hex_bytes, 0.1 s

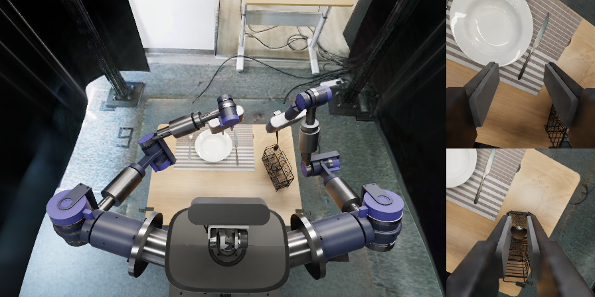R 250 1000 613, -8 97 23, 91 -3 42, 14. L 25 1060 642, 4 98 17, 89 -12 44, 40. Camera 1315, 1 89 46, 100 -1 0

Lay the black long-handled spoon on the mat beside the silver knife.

8177D57FD8107E08EDE4B81B7FB7FB81D7D479E8DE
